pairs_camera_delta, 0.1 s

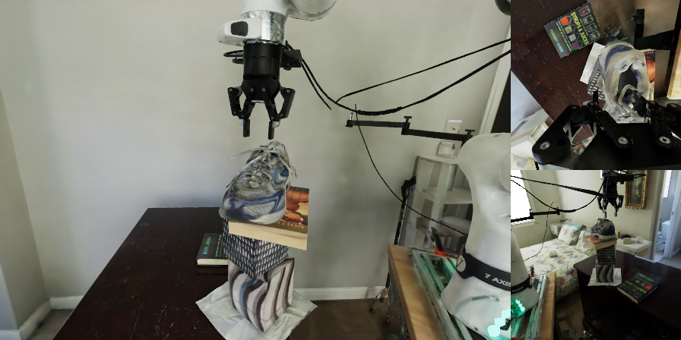R 7 -78 507, -4 96 27, 93 14 -34, 53. Camera 477, 5 -96 -27

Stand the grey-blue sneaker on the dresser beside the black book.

position x=-1 y=+19 z=+4 rotation rx=-0.1 ry=+0.0 rz=+0.1 grip=+1
